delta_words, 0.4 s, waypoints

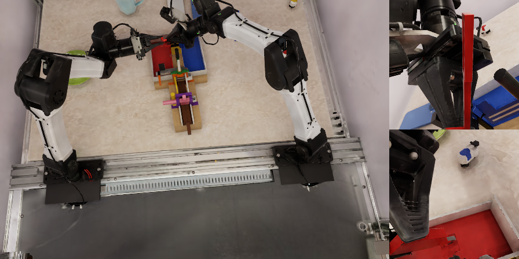R -92 804 572, -85 53 0, 12 19 98, 0. L -124 779 547, 95 9 30, 20 54 -82, 17. Camera 912, 0 96 28, 100 0 0

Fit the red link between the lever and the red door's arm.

R right 1 down 2 away 1 tipaway 0 L right 3 down 3 near 8 tipaway 10 tipleft 4 close 14
